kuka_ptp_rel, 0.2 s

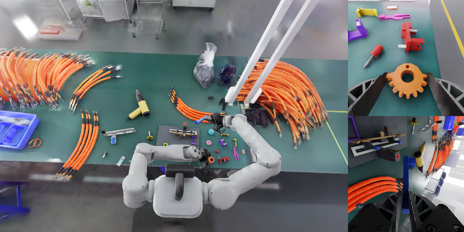R joints 20 -29 -45 -84 -27 -38 -12, 524 -186 238, 39 74 -55, 7 57 82, 9. L joints 37 -84 10 -80 -53 27 -2, 293 -264 15, 6 -71 -70, -100 -9 0, 68. Camera -104 26 1395, 48 0 -88, 3 -100 1

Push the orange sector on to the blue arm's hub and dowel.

R: GRIP(0.0)
L: PTP_REL {A1 -1.32, A2 1.00, A3 -1.55, A4 -3.59, A5 -1.46, A6 2.95, A7 1.03}
L: GRIP(27.7)
